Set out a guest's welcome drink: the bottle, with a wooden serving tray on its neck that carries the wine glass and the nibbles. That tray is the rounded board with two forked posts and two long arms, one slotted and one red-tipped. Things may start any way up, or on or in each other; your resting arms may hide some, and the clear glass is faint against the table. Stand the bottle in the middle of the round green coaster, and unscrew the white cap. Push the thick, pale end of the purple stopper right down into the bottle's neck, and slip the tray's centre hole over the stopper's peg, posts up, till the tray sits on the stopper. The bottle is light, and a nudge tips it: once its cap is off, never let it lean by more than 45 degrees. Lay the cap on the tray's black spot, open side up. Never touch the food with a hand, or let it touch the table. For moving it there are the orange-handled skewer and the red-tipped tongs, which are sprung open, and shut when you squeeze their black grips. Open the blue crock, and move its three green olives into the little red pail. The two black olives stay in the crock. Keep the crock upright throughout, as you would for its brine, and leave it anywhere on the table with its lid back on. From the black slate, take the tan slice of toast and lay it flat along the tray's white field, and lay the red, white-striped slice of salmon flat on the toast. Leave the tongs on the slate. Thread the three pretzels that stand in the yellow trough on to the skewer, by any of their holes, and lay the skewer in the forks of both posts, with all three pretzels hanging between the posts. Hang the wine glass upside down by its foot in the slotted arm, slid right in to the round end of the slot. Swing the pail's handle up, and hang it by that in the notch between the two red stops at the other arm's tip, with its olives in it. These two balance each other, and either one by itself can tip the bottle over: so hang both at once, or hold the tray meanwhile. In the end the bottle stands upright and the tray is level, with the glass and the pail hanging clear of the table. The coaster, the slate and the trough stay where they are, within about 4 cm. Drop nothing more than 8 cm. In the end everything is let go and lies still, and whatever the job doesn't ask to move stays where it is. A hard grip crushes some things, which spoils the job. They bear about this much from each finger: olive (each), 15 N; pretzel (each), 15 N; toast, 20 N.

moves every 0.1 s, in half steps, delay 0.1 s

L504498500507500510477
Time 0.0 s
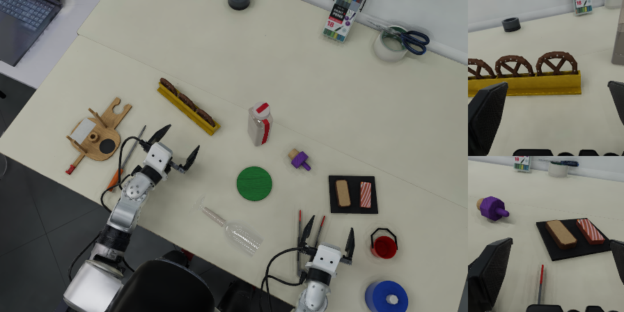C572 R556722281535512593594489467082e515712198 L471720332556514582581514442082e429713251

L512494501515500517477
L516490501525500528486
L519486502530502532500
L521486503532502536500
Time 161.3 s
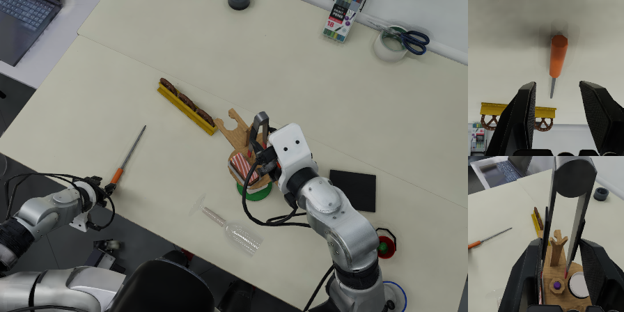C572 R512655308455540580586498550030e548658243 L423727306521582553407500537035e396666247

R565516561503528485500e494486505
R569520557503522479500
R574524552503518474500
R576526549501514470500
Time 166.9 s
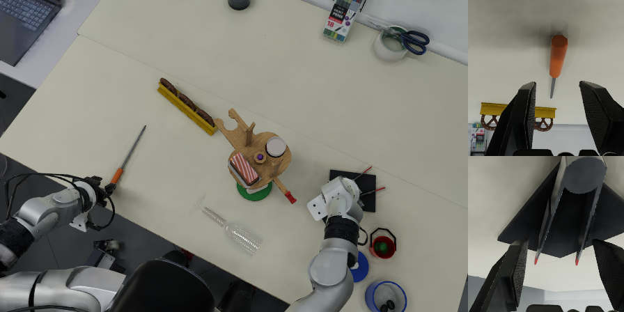C572 R573732301543587523452500588053e541673250 L423727306521582553407500537035e396666247

hold
hold
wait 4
R488480495
R479460490
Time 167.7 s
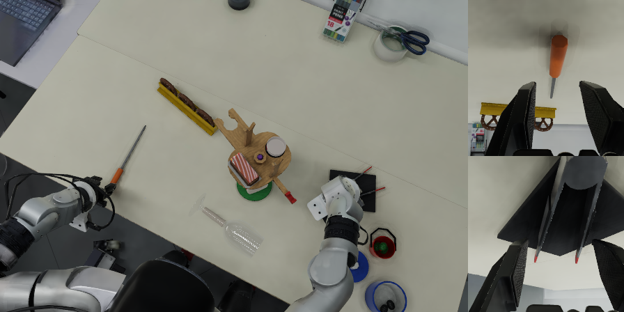C572 R574731301543587524452500587053e541672250 L423727306521582553407500537035e396666247

R471450479
R460456471502502504500
R465476448502506504486
R467494436504508503486
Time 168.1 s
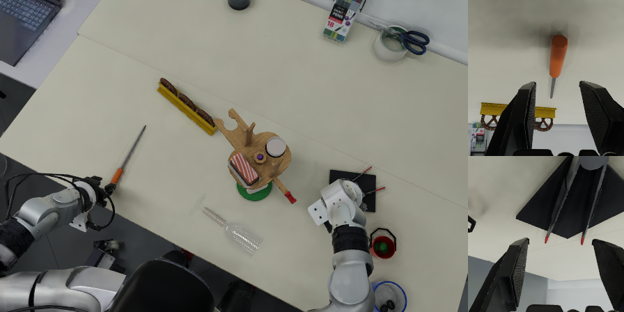C572 R573723297546586523452502588053e547665244 L423727306521582553407500537035e396666247

R474504439504506500492
R477508438504506500500
R481508431504506498500
R484510429504508498500
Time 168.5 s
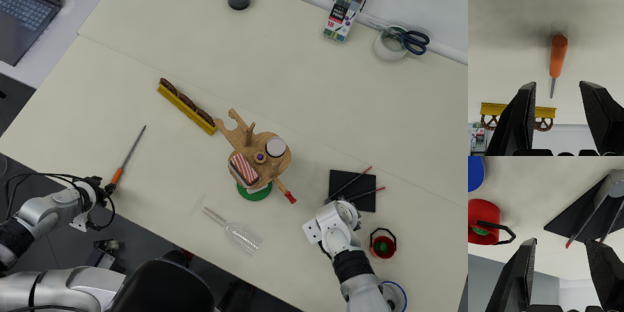C572 R570722284548585521458501591040e553662233 L423727306521582553407500537035e396666247

R482510429504506495500
R483508430504506495500
R483506432503506496500
R485506458
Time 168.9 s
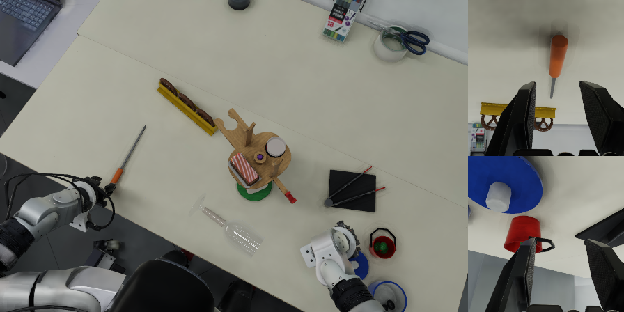C572 R569723271552583520463501593040e555662223 L423727306521582553407500537035e396666247

R487506466503504501500e503510471
R490506467e503510471
R491500469504504500500
R490496480505502497500
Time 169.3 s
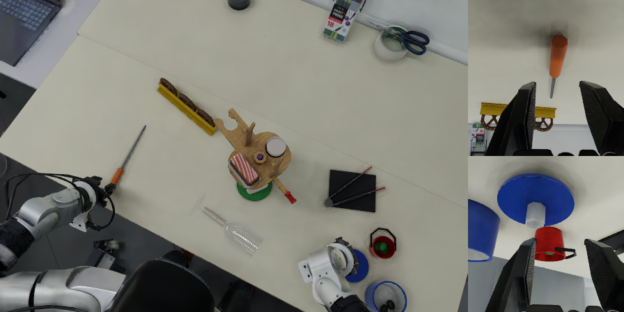C572 R568725263553583518466502594040e556662218 L423727306521582553407500537035e396666247

R490502480
R491504482
R492504479
R492504479501502502500
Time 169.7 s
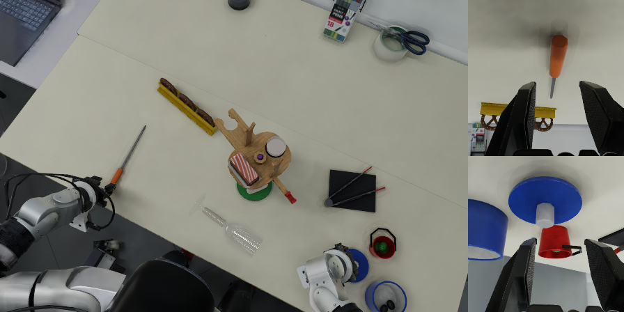C572 R567724260554582519467500594040e556662215 L423727306521582553407500537035e396666247

R494506479
R492506484
R493504490
R493504495
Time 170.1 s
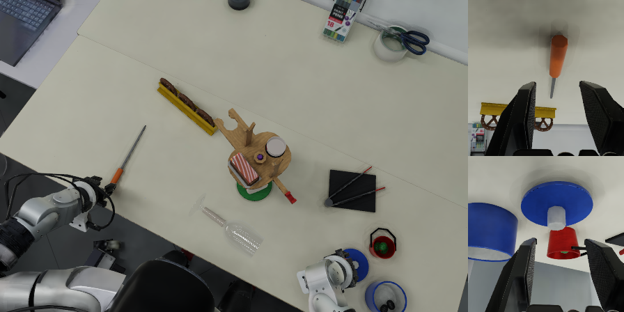C572 R567724257555582518468500595040e556662214 L423727306521582553407500537035e396666247

R493504495
R494504496
R494504496
R495504498
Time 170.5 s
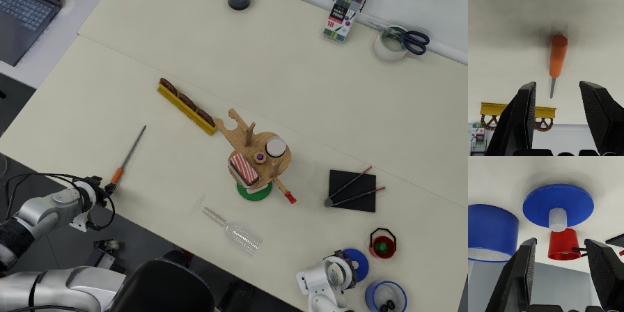C572 R567724257554582518468500595040e556662213 L423727306521582553407500537035e396666247

hold
hold
hold
hold
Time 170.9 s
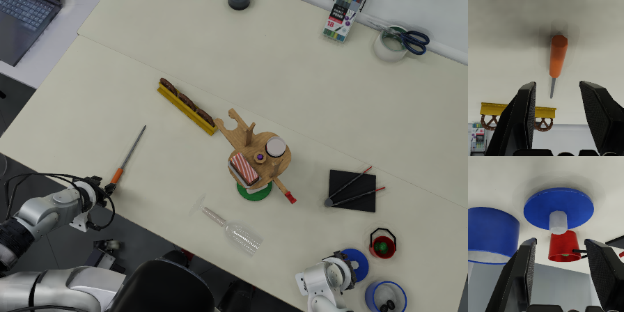C572 R566725256554582518468500595040e556662213 L423727306521582553407500537035e396666247

hold
R511516504
R522532507
R530542507
R530544505
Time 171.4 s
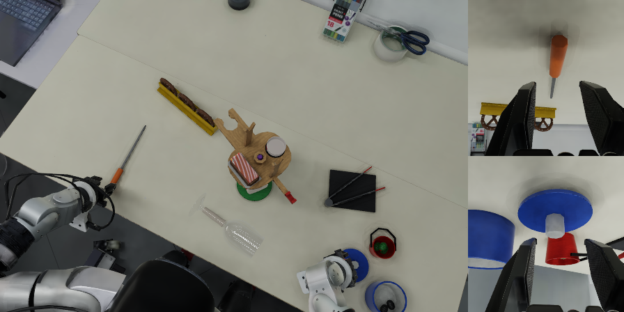C572 R568727258554582520467499594040e556663214 L423727306521582553407500537035e396666247

R525536501
R520528499
R512518496
R504512495
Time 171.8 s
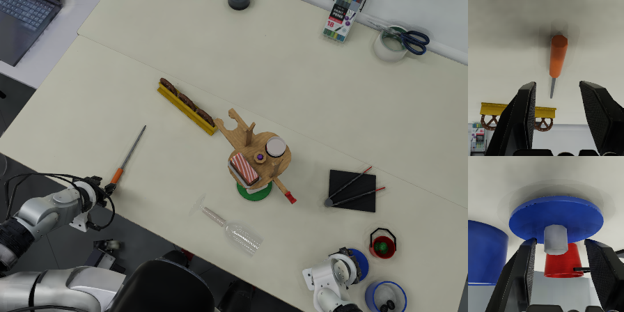C572 R572732259554582520467499594040e556666216 L423727306521582553407500537035e396666247

R501506493
R501506493
R499506494496502500460
R501504493497502499460
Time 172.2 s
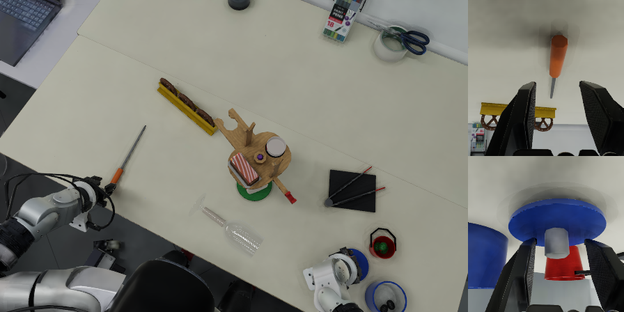C572 R572733259554582520467499594033e556666217 L423727306521582553407500537035e396666247

R501502497500502500474
R501500497500500500482
R501500497500500500482
R501500497500500500482
R501484497
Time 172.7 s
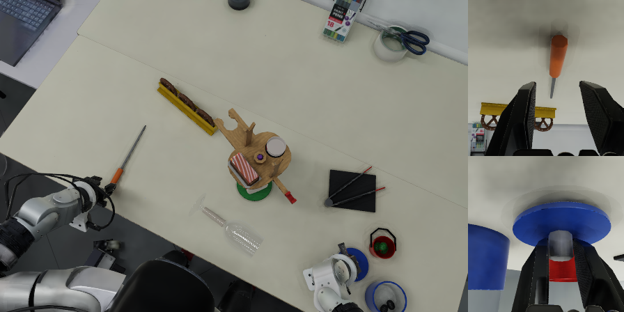C572 R572733259554582519468500595019e556666217 L423727306521582553407500537035e396666247

R499466498
R498452501
R495448507
R495464507
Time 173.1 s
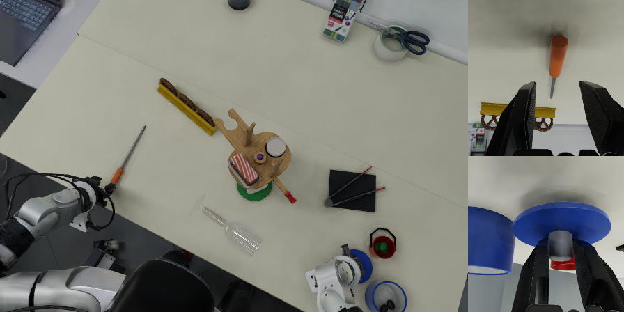C572 R573729258555582518468500595019e556664214 L423727306521582553407500537035e396666247

R495482507
R496494506
R497492508
R499492507
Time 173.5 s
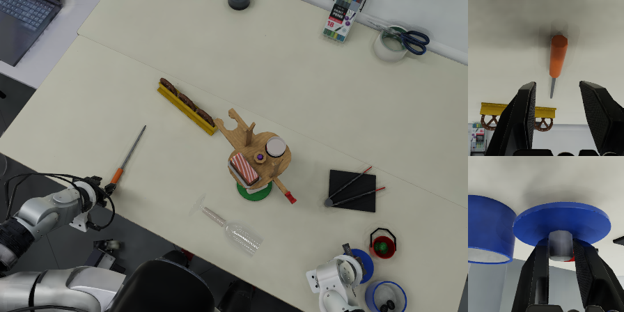C572 R572726258554582518468500595019e556661213 L423727306521582553407500537035e396666247

R500492509
R500494509
R500496504
hold
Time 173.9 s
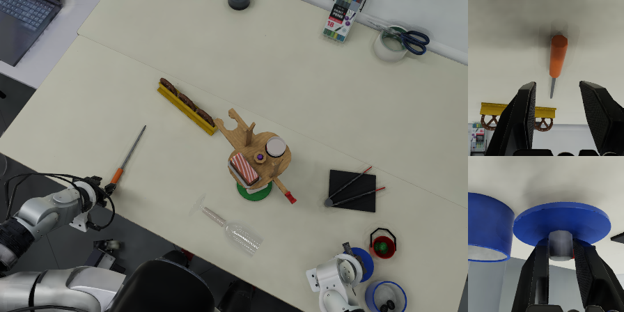C572 R572725259554582519467499595019e556661213 L423727306521582553407500537035e396666247

hold
R507472492498502496490
R512446480499504494490
R528448459496514497490
R537470445495518503490
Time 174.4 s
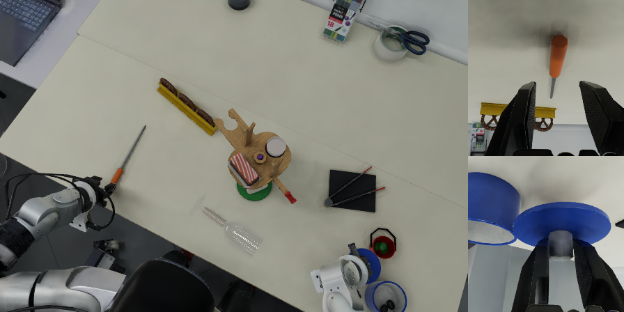C572 R575719257557580518470500595019e555658210 L423727306521582553407500537035e396666247

R541486443494520505490
R533492459497516504490
R527500469499514503490
R524506472501514502490
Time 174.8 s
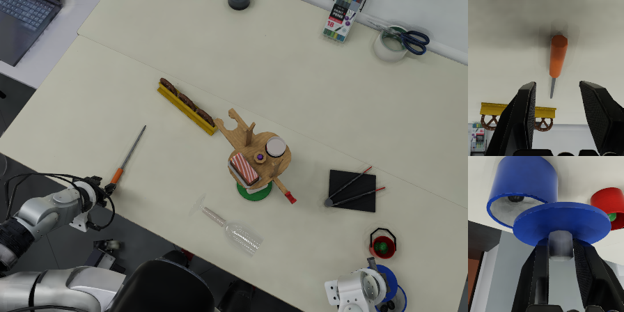C572 R581715248557581509480502598019e553655203 L423727306521582553407500537035e396666247

R527506469503514501490
R522508469501512502490
R520508472500510500490
R515510477498508501490
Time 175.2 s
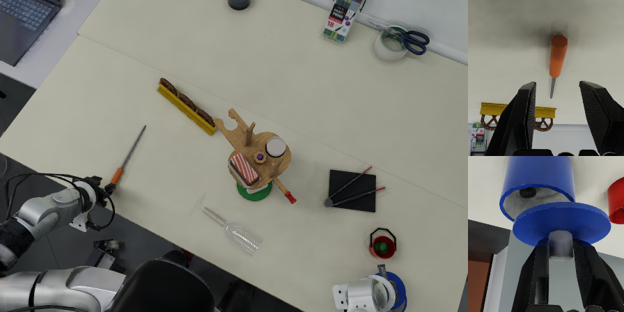C572 R584715245558581508487500599019e552654201 L423727306521582553407500537035e396666247

R513508478498508501490
R516506478498510501490
R513508478498508501490
R512508480498508501490
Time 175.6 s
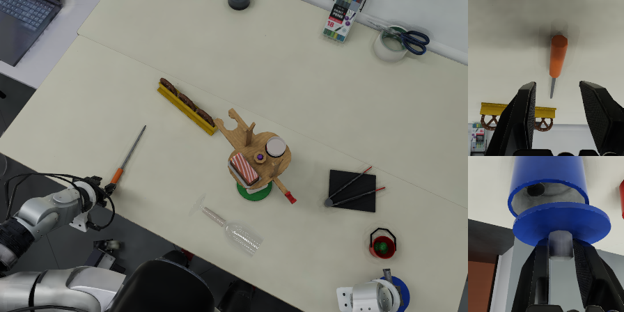C572 R587716242558582505491500600019e552654200 L423727306521582553407500537035e396666247

R507506483
R505506488
R502506490
R502506490
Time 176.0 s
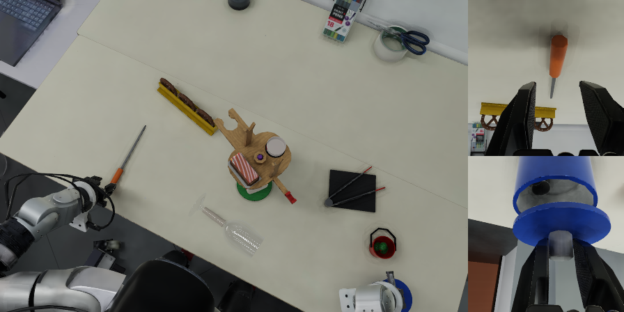C572 R588716241558582504493500600019e552654200 L423727306521582553407500537035e396666247

R503506492
R503506492
R502504495
R500502496
hold
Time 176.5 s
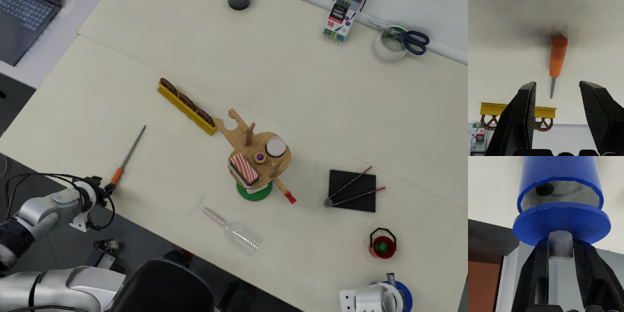C572 R588717240558582503494500600019e552654200 L423727306521582553407500537035e396666247

hold
R500506500
R500512500
R501514502
R502514504
R502512504
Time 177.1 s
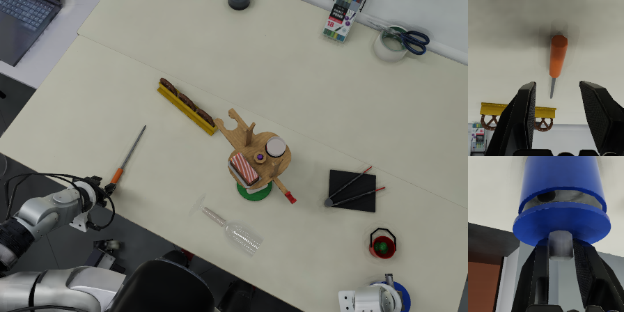C572 R588719240557582503494501600019e552655201 L423727306521582553407500537035e396666247

R501512502
R501512502
R501514502
R501508502
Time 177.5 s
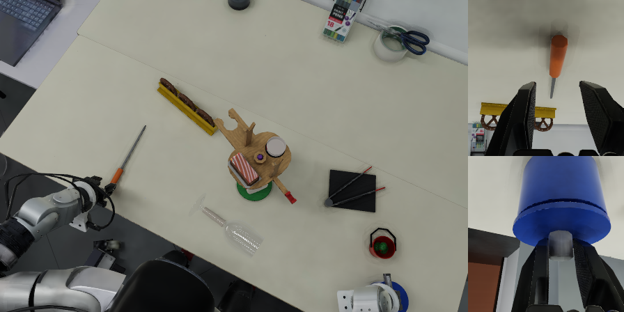C572 R588721240557582503494501600019e553656202 L423727306521582553407500537035e396666247

R501504502
hold
hold
R500502500500500500517 L504516512
R500502500500500500517 L508530525503502501500
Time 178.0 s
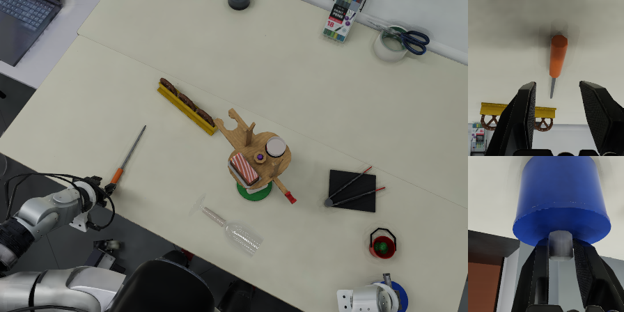C572 R588722240557582503494500600020e553656202 L424727307521582553407500537035e396666248

R489482501500498500515 L507542528
R479460499 L502548521
R470442499 L499542512
R469440505 L496534506
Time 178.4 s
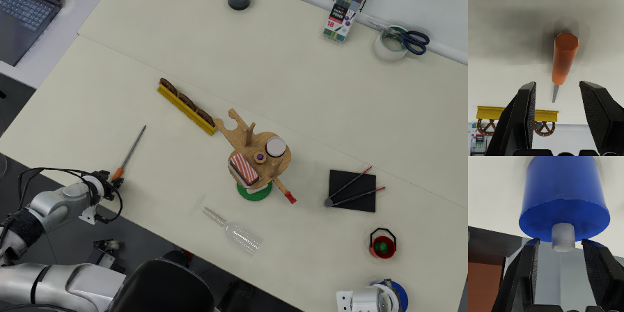C572 R586718239557582503495500600035e552655200 L426733312523581554408500538035e397670253

R479458506 L496522500e505496518
R488480506 L498512501e505492513
R496492505 L500504500
R497494504
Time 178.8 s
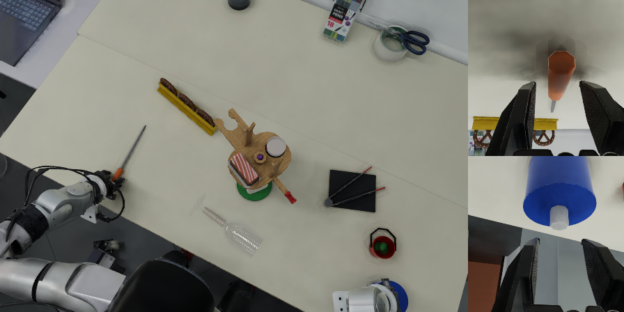C572 R583713239557582503494500600035e550653197 L425736313521582554408498539035e398670256

R499494503
R499496503 L500500500500500500466
R499496503 L500500500500500500466
L500500500500500500480
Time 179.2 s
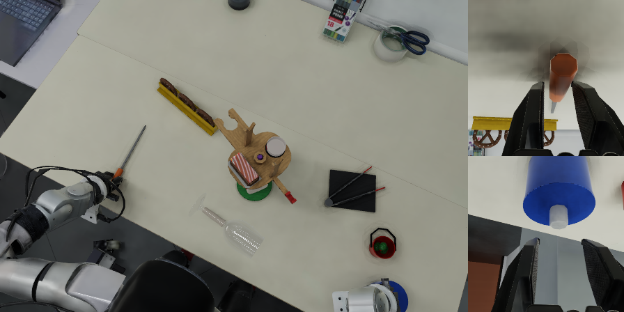C572 R583712239557582503494500600035e550653197 L426736312521582553408499538018e398670256

L500500500500500500488
L500500500500500500488
L500500500500500500488
L500484500
L500470500
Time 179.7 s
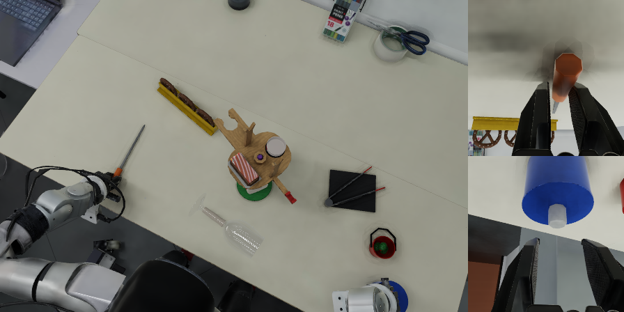C572 R583712240557582504494500600035e550653197 L425736312521582553407499538014e398670256

L506462504
L511470508
L508474507
L506478504
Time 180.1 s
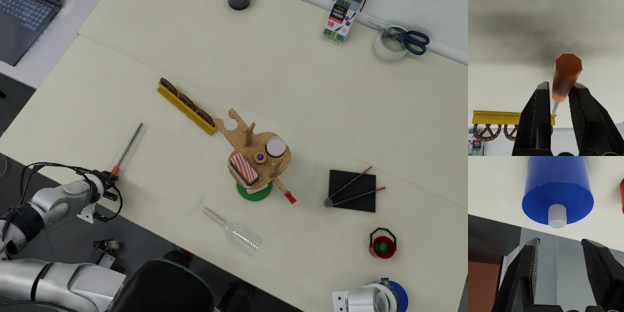C572 R583712240557582504494500600035e550653197 L425732312520582553407498538014e398666256

L506476504
L506476504
L505478502
L506478504
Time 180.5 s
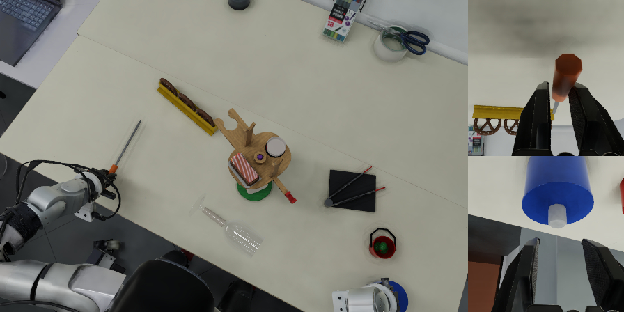C572 R583712240557582504494500600035e550653197 L425729312520582553407498538014e398665255

L505484502
L504490503
L503494501
hold
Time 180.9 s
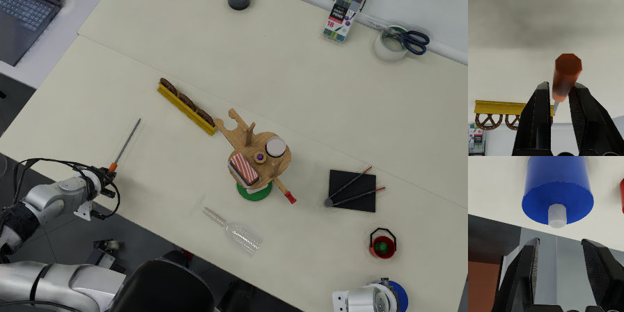C572 R583712240557582504493500600035e550653197 L425727313520582553407498538014e397664254

hold
hold
hold
L530506502499508494490
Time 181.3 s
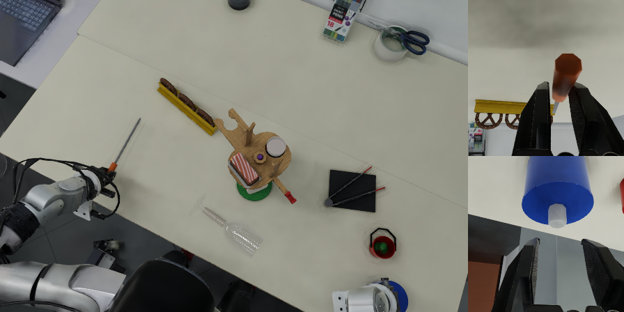C572 R583712240557582504493500600035e550653197 L425726313520582554407498538014e397664254

L560512508497516490490
L551512503495514491490
L547514501495516494490
L550512501495518496490
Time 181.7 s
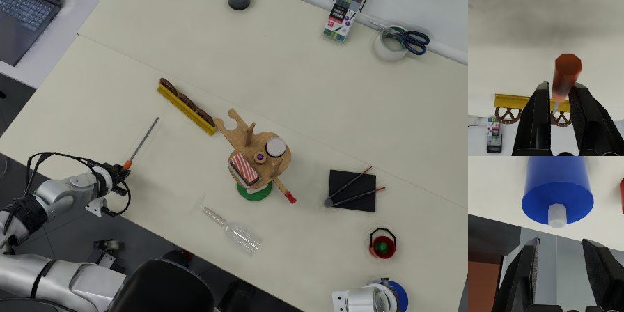C572 R583712240557582504493500600035e550653197 L434727314530581551411503546014e399664260

L560506508498522496490
L536514495494514501490
L523516493493510504490
L518510495496510506490
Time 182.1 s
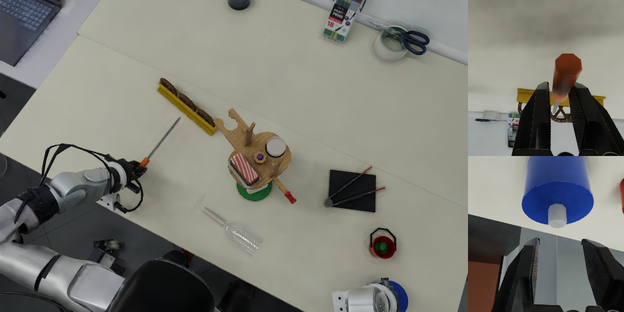C572 R583712240557582504493500600035e550653197 L445726316539579547418506556014e402664265

L519504502498512505490
L513504503499510507490
L511504504501508506490
L508504503501508506490
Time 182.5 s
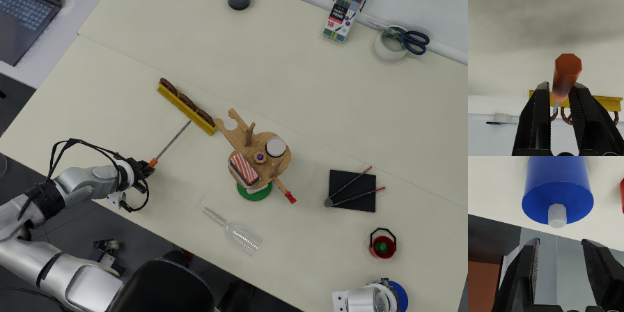C572 R583712240557582504493500600035e550653197 L450726316541580544421507561014e403667268

L507500505503508505490
L508498507503508505490
L508498507503506505490
L505498506504504503490
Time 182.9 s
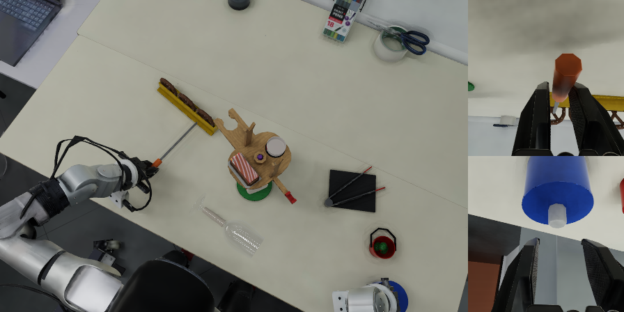C572 R583712240557582504493500600035e550653197 L452726316542580542424506565014e403669269

L498500505
L495498507
L497496508
L497496508
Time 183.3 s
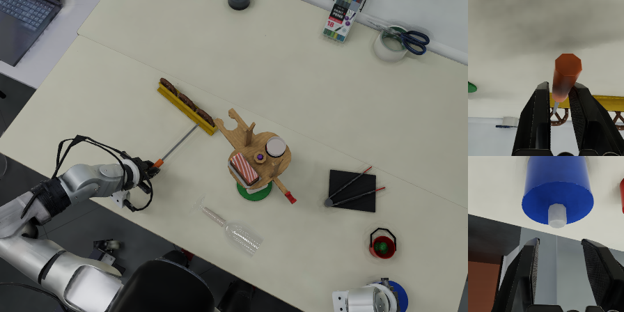C572 R583712240557582504493500600035e550653197 L453727316542581541425506566014e404670269

L497496508
L499496507
L500496504
L499498503
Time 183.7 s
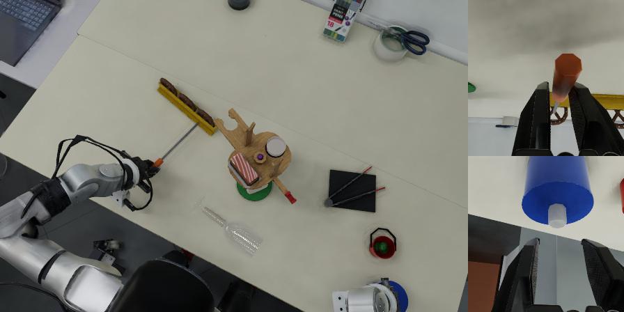C572 R583712240557582504493500600035e550653197 L453726316542580542425505566014e404670269

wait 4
L501500502
L505500504504500498490
L506500508
L509502509504502495490
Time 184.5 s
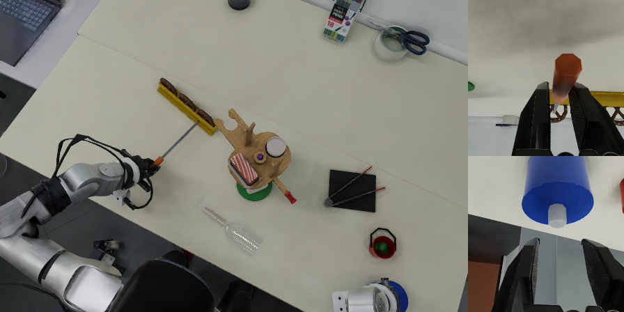C572 R583712240557582504493500600035e550653197 L453726317542580543425504566014e404670270

L513502512
L515502512
L517502516
L514506513
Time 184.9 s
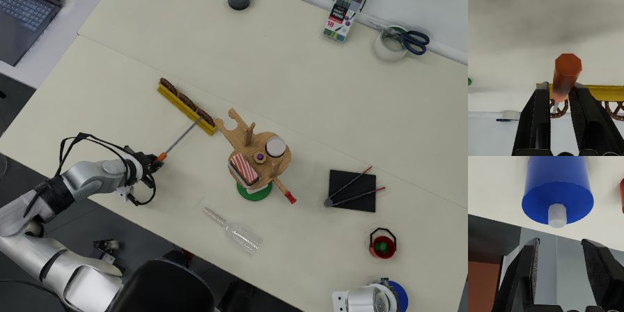C572 R583712240557582504493500600035e550653197 L455725320544578545426504567014e405672271

L514506515
L515504517
L524504526
L532504536
